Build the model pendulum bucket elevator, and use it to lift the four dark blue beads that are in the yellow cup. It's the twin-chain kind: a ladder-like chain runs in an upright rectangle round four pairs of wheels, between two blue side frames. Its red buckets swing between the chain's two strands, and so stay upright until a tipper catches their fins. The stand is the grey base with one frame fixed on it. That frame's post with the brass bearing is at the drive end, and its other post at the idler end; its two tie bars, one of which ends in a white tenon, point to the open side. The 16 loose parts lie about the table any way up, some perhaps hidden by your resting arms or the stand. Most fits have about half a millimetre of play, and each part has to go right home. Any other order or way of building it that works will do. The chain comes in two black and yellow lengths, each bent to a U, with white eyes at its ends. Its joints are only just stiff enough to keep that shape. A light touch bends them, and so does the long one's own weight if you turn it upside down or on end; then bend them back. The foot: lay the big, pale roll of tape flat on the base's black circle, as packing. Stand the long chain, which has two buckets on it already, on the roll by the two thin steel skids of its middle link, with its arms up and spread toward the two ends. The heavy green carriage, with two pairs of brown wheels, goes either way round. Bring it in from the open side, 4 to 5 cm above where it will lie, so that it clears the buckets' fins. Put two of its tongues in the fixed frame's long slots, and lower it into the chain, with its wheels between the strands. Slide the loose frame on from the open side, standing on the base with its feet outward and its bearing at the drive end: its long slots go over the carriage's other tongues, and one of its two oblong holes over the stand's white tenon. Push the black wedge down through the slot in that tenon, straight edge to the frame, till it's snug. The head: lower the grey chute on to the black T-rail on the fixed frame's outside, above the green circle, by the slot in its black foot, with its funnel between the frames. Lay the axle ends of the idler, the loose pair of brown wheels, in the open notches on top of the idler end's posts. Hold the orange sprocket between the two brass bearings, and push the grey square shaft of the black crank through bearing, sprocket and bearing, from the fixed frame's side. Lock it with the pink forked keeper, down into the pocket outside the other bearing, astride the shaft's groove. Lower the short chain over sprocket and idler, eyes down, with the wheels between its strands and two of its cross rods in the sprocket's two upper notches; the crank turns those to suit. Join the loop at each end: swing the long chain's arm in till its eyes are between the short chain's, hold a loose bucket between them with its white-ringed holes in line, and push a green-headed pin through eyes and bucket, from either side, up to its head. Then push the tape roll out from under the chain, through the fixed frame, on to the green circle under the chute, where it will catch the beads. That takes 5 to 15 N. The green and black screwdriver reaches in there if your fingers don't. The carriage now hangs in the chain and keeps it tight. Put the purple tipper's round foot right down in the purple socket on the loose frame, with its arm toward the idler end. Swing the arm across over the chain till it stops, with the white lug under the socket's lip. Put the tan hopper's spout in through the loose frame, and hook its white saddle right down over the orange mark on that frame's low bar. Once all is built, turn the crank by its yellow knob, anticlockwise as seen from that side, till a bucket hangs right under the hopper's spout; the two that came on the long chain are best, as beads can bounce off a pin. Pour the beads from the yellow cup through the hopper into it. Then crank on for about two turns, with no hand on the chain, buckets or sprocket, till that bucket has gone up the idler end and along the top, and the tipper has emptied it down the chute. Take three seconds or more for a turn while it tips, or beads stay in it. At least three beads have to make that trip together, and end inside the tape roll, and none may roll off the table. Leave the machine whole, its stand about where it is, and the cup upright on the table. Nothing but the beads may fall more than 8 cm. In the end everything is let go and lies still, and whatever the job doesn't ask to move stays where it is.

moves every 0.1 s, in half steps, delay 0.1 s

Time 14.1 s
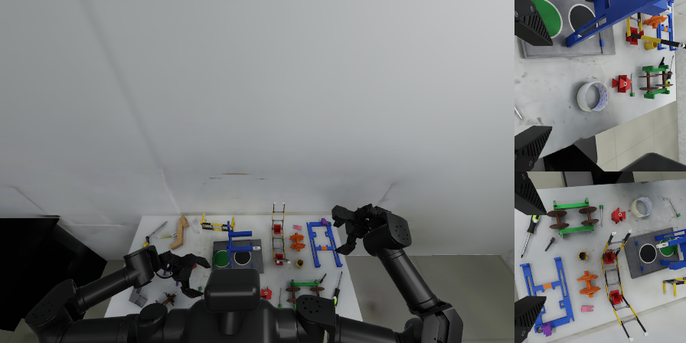C548 R590722352473596505518500598108e620678265 L456776325565576490487498401108e355701277

L538528482499506494500
L549536484500506493500
L561542476498508492500
L538528482499506494500
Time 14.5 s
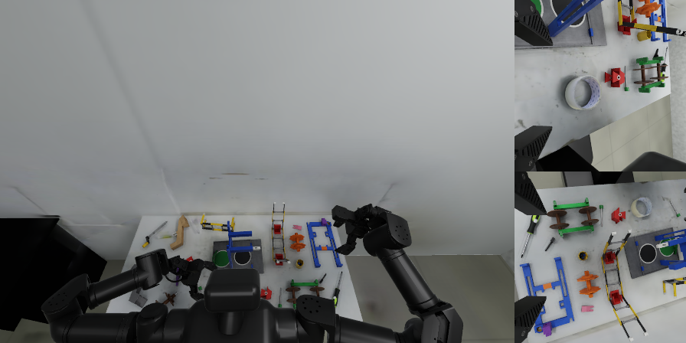C548 R590722352473596505518500598108e620678265 L466782321568572487483499401108e356709283

L538528482499506494500
L550536482500506493500
L559538476497508491500
L538526482496506495500e514524533
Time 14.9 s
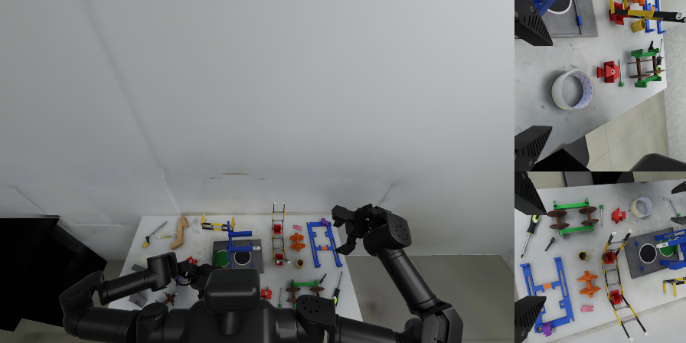C548 R590722352473596505518500598108e620678265 L475788318571569484479499402108e359717289

L530524486498504496500e514516530
L530520491502504497500
L528520490501504496500
L523516491
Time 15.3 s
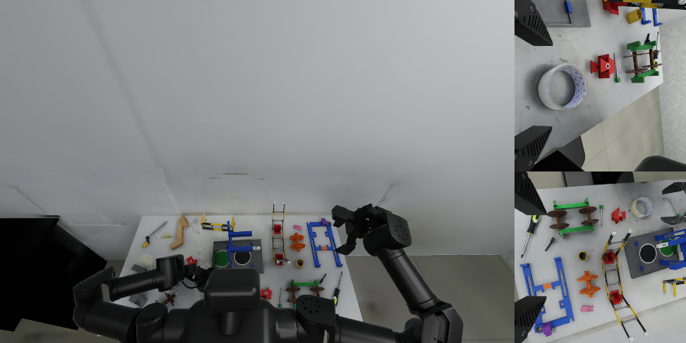C548 R590722352473596505518500598108e620678265 L482792316572567481476499403108e362722295

L518516490499502497500
L515512491
L513510494
L511510495500502500500
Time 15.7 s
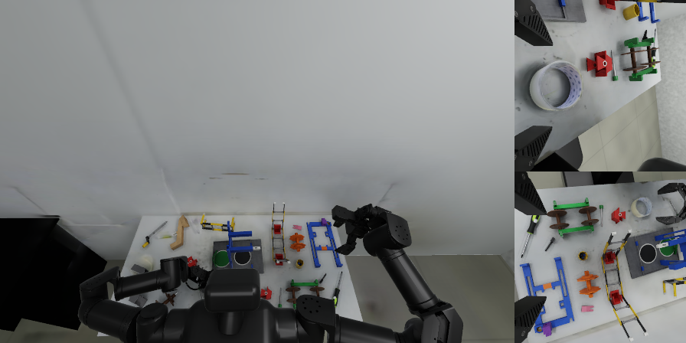C548 R590722352473596505518500598108e620678265 L485795315573565481475500403108e363725297

L511510495
L512510493499502497500
L511510495
L505508496
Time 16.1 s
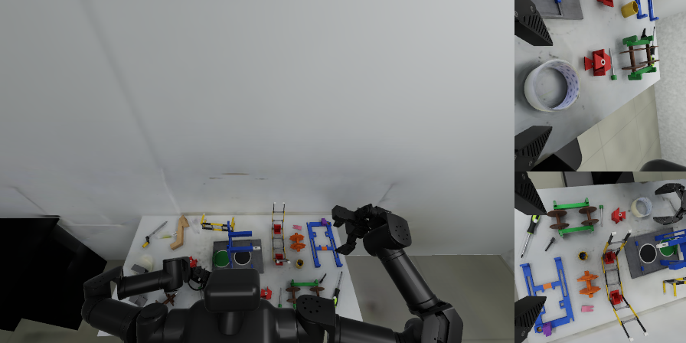C548 R590722352473596505518500598108e620678265 L487796314574564480474500404108e365727298

L502502497
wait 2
L510510492
L520520487
L515516488
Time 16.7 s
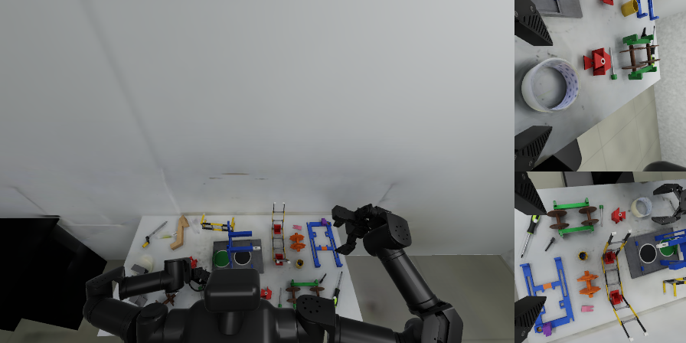C548 R590722352473596505518500598108e620678265 L489798313574564480473501404108e365728299

L512514493
L515516495
L516516494
L509510497
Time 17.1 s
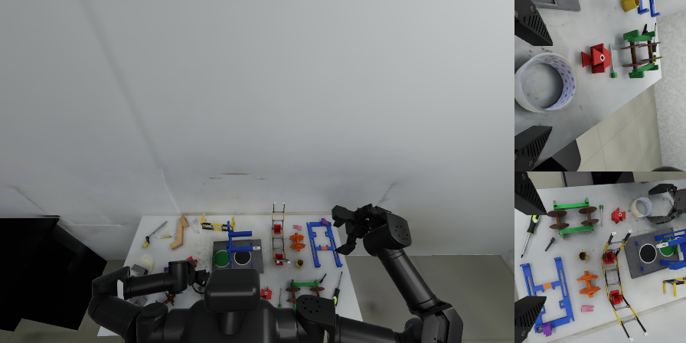C548 R590722352473596505518500598108e620678265 L492800312574564480473500404108e368731301

L507510497
L508510498
L509510497
L508510498
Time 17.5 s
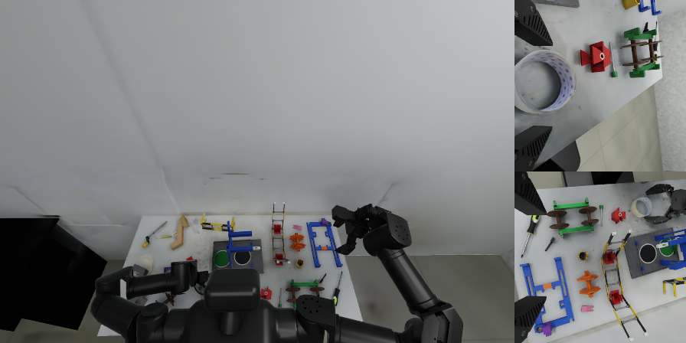C548 R590722352473596505518500598108e620678265 L494802311574564480473500404108e369733302

L507512497
L507510497
L504506498
hold
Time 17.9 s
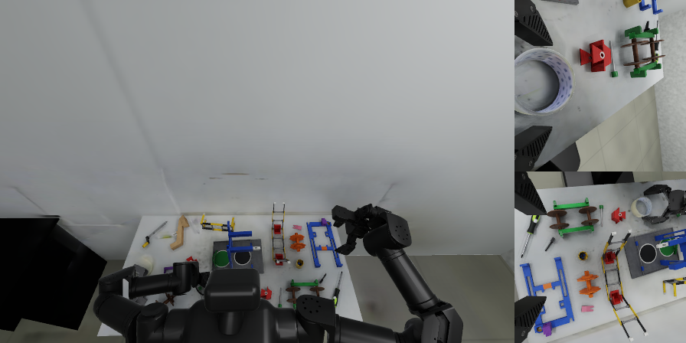C548 R590722352473596505518500598108e620678265 L496804311574564480473500404108e370734302

hold
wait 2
L500500500500500500460
L500500500500500500460
L500500500500500500460
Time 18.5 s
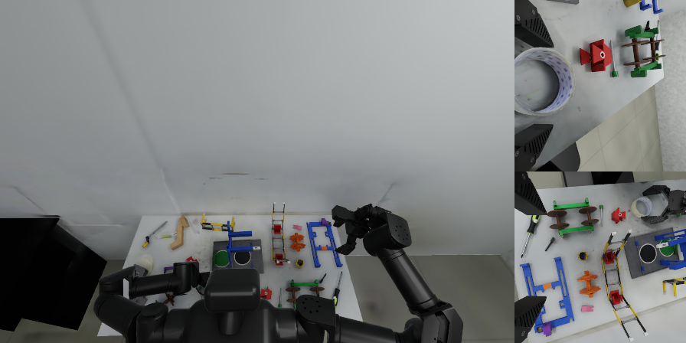C548 R590722352473596505518500598108e620678265 L496804310574564480473500404097e370734302

L500500500500502500460
L500500500500502500460
L500500500500500500460
L499500502500500500460
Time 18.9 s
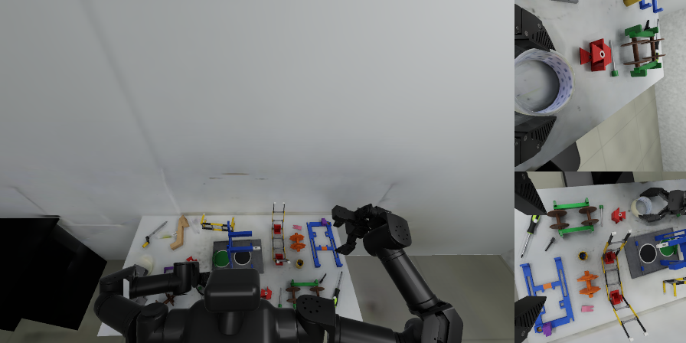C548 R590722352473596505518500598108e620678265 L496804310574564479473500404087e370734303

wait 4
R470508502502508511500 L500478500
R441516502502514523500 L500458500
R446516498500512519500 L503454502
R446516498498512521500 L498454506504502501490
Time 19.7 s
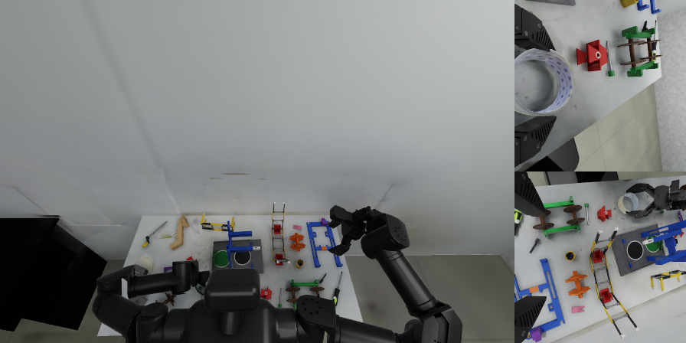C548 R583723353464593508524502597108e620679264 L495800310574564479473499404087e369733303

R432520501501514524500e499504490 L493446507506504502490
R445518500500512519500e499502490 L495450508507504500490
R449516498497512519500 L485454519516510501490
R437516502498514525500 L472450525524514504490
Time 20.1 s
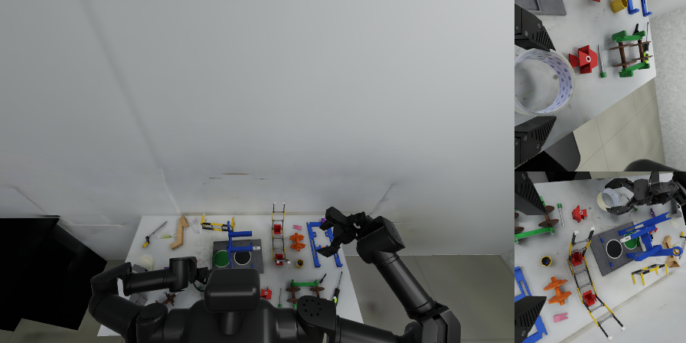C548 R572726353453587511532505595108e620680263 L494792311573566480471502404087e368729303

R445516500498512521500 L474454528524512504490
R443506503495510518500 L476458525522512503490
R433498507491510518500 L474460526522514503490
R425496508488508518500 L474458526524514504490
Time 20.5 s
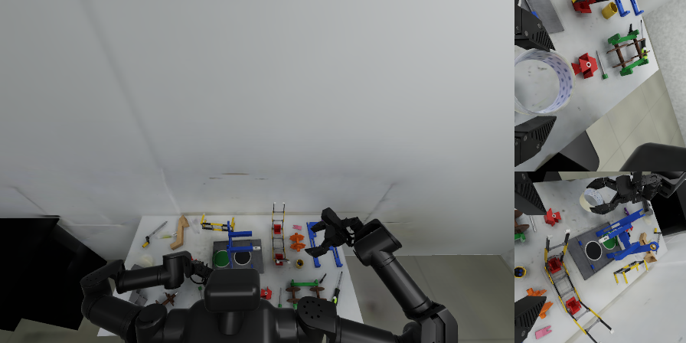C548 R561729354441579515539513591108e621683263 L488784316569571483462514408087e365723302

R427488512486506517500 L474458526524512504490
R431482514485504516500 L475458524524514504490
R430480516485504516500 L474458526524514504490
R456488512491502511500 L486472517515508503490
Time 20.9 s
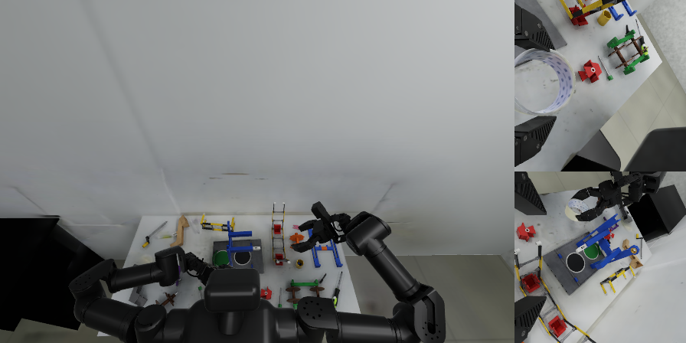C548 R546727356432573510542527587108e622687276 L482777320565575488453527416087e362717300

R455488511491502511500 L483472518515508503490
R441484514485506512500 L477468521519512503490
R429482513483504515500 L472460527522514503490
R455484511491502511500 L485474516513508502490
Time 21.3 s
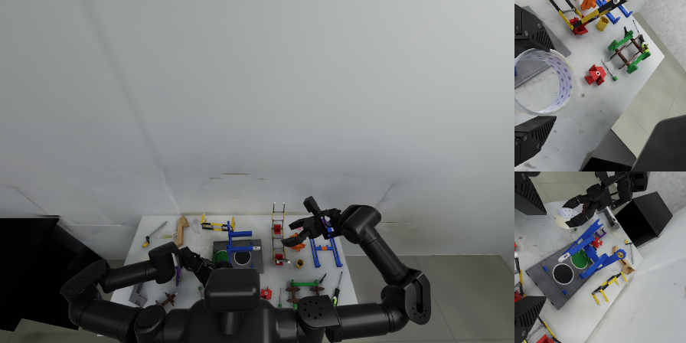C548 R533724359425566505542540581108e621693291 L477770325562578493445536425087e360712297

R457486510491502511500 L482474520515508503490
R442484512486504515500 L477466521521512504490
R429486513482504517500 L472460527524512504490
R457492510489504510500 L483474518515508503490
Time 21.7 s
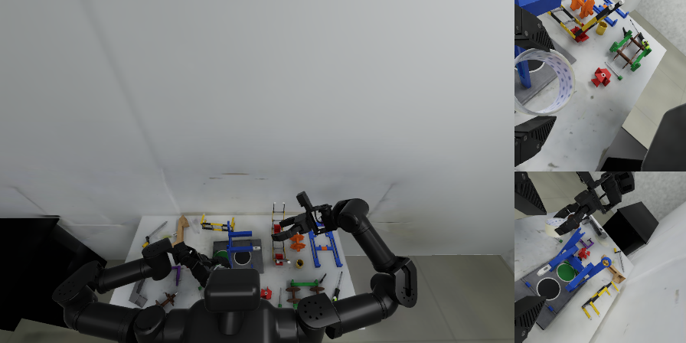C548 R522721361420559502539551576108e618697301 L473764328559580498439543434087e359709294

R457490510489504510500 L482474520515508503490
R442484515485504512500 L477466521519512503490
R428486515483504515500 L471460529524514504490
R456490509489502510500e488498521 L482474520515508503490
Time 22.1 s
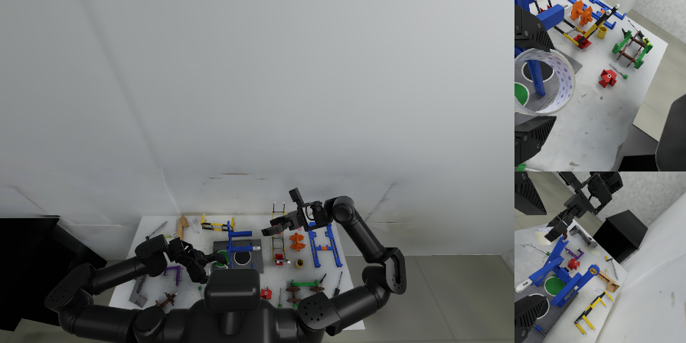C548 R511718364415553499537561570108e614699309 L468759332558582503433549444087e357706291

R457492507489502510500 L482474520515508503490
R442484515486506515500 L477468521519512503490
R429486513483506515500 L470460528524512504490
R457496507487502508500 L481474518515508503490
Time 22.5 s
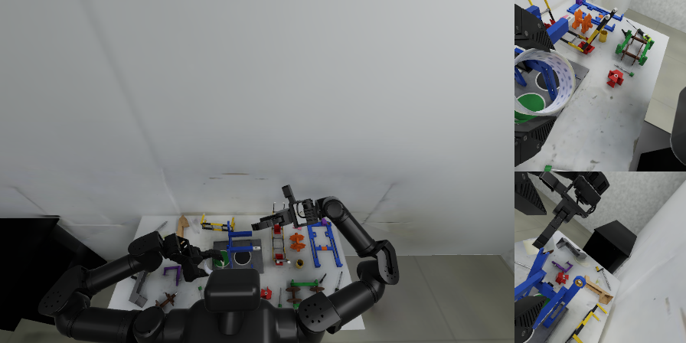C548 R500715366410544497533571563108e611700315 L464753336556582508428553455087e357704289

R457494507487502508500 L482474520515508503490
R444488513484506513500 L477468521518512505490
R429488513483504515500 L470460528523512505490
R456496505489502510500 L482474520515508503490
